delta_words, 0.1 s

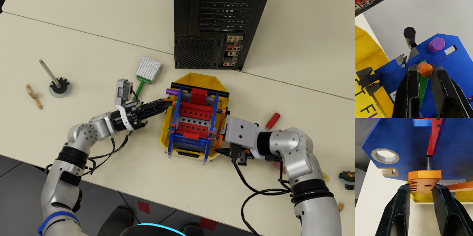R 94 800 211, -76 64 15, 19 -1 98, 23. L -21 788 305, 93 -25 26, -9 -87 -49, 13. Camera 942, 0 95 32, 100 0 0

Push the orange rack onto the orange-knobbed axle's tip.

R left 4 away 1 tipnear 1 tipright 2 close 23 L right 0 tipaway 0 close 13
